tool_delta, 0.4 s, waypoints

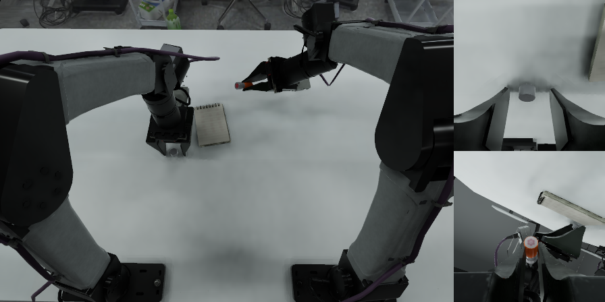R 51 467 385, -69 70 18, 20 42 -89, 14. L -138 541 242, -1 100 -1, 100 0 -5, 48. Camera 555, -1 92 40, 100 1 0

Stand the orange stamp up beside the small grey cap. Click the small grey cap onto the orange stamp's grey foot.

R500500500500500500486 L501499500500500500495
